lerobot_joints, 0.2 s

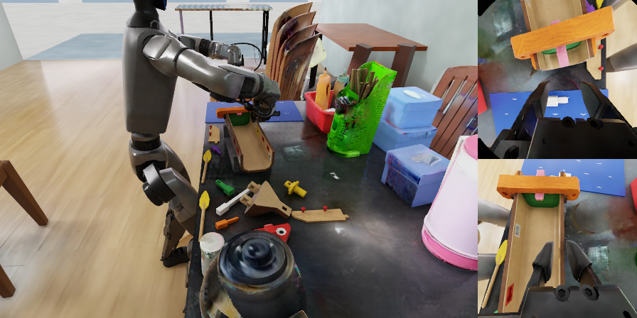R joints -58 -75 63 -6 46 17 44, 269 -112 116, 12 66 -74, 98 -20 -2, 20. L joints -64 53 -57 8 -6 10 -74, 277 84 114, -10 -40 -91, -90 42 -9, 47. Camera -124 -886 519, 33 78 -54, 92 -39 0
{"right_j1.pos": -58.3, "right_j2.pos": -75.0, "right_j3.pos": 63.3, "right_j4.pos": -6.1, "right_j5.pos": 46.3, "right_j6.pos": 17.4, "right_j7.pos": 44.1, "right_grip.pos": 24, "left_j1.pos": -64.4, "left_j2.pos": 53.2, "left_j3.pos": -57.4, "left_j4.pos": 7.6, "left_j5.pos": -6.0, "left_j6.pos": 9.7, "left_j7.pos": -74.1, "left_grip.pos": 58}

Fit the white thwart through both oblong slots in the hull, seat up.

{"right_j1.pos": -58.3, "right_j2.pos": -75.4, "right_j3.pos": 63.0, "right_j4.pos": -6.0, "right_j5.pos": 46.5, "right_j6.pos": 17.0, "right_j7.pos": 44.2, "right_grip.pos": 25, "left_j1.pos": -65.5, "left_j2.pos": 52.9, "left_j3.pos": -60.1, "left_j4.pos": 10.9, "left_j5.pos": 1.2, "left_j6.pos": -1.6, "left_j7.pos": -72.3, "left_grip.pos": 58}
